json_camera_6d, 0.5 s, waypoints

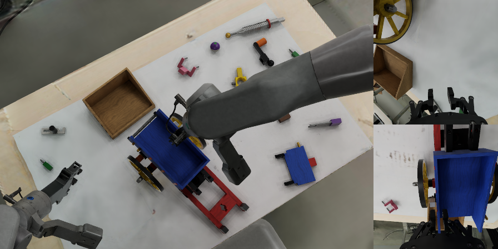R -8 13 916, -20 12 97, -69 69 -23, 12. L -264 122 982, 26 -28 92, -47 80 38, 25. Camera 1038, 0 -31 -95
{"right": {"position": [-0.008, 0.013, 0.916], "rotation": [0.695, 0.717, 0.049, -0.691, 0.685, -0.229], "gripper": 0.012}, "left": {"position": [-0.264, 0.122, 0.982], "rotation": [0.845, 0.530, -0.070, -0.470, 0.799, 0.376], "gripper": 0.025}}

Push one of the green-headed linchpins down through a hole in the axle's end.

{"right": {"position": [-0.009, 0.013, 0.915], "rotation": [0.695, 0.717, 0.050, -0.691, 0.685, -0.229], "gripper": 0.012}, "left": {"position": [-0.341, 0.097, 1.003], "rotation": [0.767, 0.640, 0.053, -0.624, 0.763, -0.169], "gripper": 0.024}}
